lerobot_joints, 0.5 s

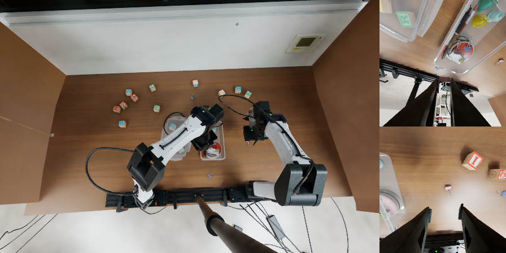R joints -4 85 57 -57 3 -1, 261 -274 107, 7 -4 -100, -3 -100 4, 46. L joints -48 110 94 -77 15 -75, 209 -41 155, -23 -14 -96, 48 -88 1, 18. Camera 15 41 918, 36 -2 -93, -5 -100 0
{"right_j1.pos": -3.9, "right_j2.pos": 85.1, "right_j3.pos": 56.7, "right_j4.pos": -56.9, "right_j5.pos": 2.6, "right_j6.pos": -1.5, "right_grip.pos": 48, "left_j1.pos": -47.9, "left_j2.pos": 110.1, "left_j3.pos": 94.1, "left_j4.pos": -77.1, "left_j5.pos": 14.6, "left_j6.pos": -75.2, "left_grip.pos": 19}

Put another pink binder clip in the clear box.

{"right_j1.pos": -10.7, "right_j2.pos": 96.6, "right_j3.pos": 55.2, "right_j4.pos": -48.3, "right_j5.pos": 0.5, "right_j6.pos": -18.2, "right_grip.pos": 49, "left_j1.pos": -50.9, "left_j2.pos": 120.4, "left_j3.pos": 98.3, "left_j4.pos": -72.5, "left_j5.pos": 14.8, "left_j6.pos": -70.0, "left_grip.pos": 4}
